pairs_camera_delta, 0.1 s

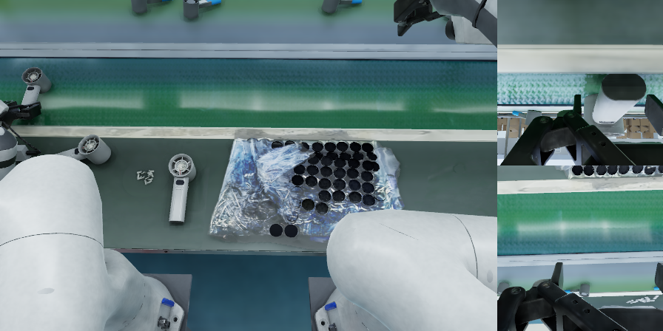R 278 -206 523, 0 11 99, -100 -5 0, 88. L -628 -170 957, 3 -40 91, -100 -1 2, 64. Camera 717, -1 -56 -83

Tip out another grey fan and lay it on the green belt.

L: position x=+0 y=-11 z=-39 rotation rx=+0.0 ry=+0.3 rz=+0.5 grip=-1
